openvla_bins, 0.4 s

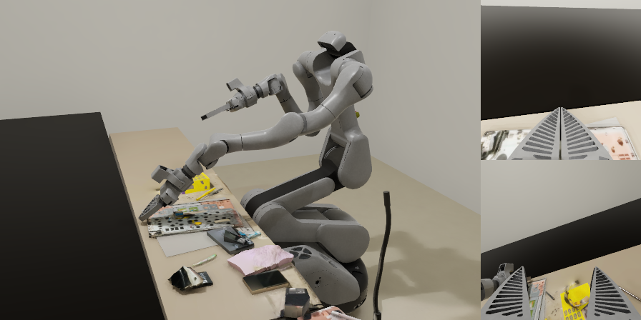R -148 -186 2032, -87 45 -21, -24 -1 97, 119. L -367 215 1776, -71 69 15, -19 -38 91, 0. Camera 836, 0 -94 -34

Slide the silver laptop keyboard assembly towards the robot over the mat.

128 128 128 128 128 128 253 139 131 131 131 132 116 0
